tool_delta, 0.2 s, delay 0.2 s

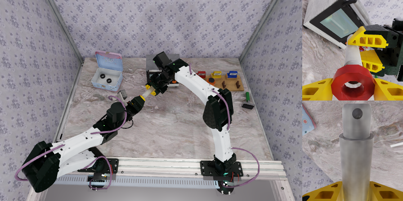R -21 740 524, -54 84 7, 66 47 -58, 24. L -72 718 448, 54 24 81, 52 -85 -9, 39. Camera 906, -2 85 53, 100 2 0

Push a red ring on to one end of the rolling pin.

R500500500500500500488 L500501507501500501488
